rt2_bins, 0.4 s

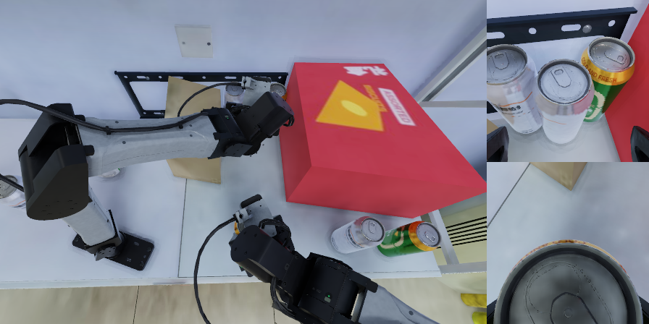R 121 -11 156, 44 44 -78, 73 -68 3, 66. L 409 71 187, 84 11 -53, 17 -98 6, 85. Camera 7 0 693, 44 9 -89, 32 -95 6

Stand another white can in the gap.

0 128 128 128 128 128 128 189 128 128 129 127 127 129 34
